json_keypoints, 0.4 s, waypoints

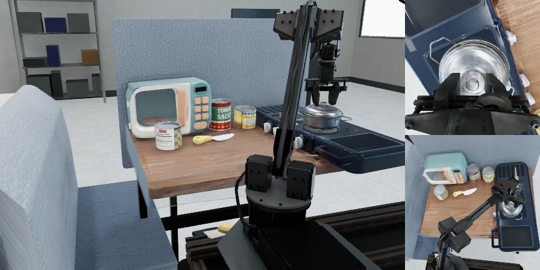R 309 -267 110, 0 -1 -100, 28 96 -1, 33. Camera -432 226 290, 92 -23 -30, -24 -97 0
{"arm": {"points": [309.5, -266.2, 229.6, 301.4, -293.1, 109.9, 316.4, -241.9, 109.3]}}

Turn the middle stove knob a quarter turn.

{"arm": {"points": [322.2, -241.8, 251.3, 310.1, -274.0, 133.2, 332.3, -224.6, 129.9]}}
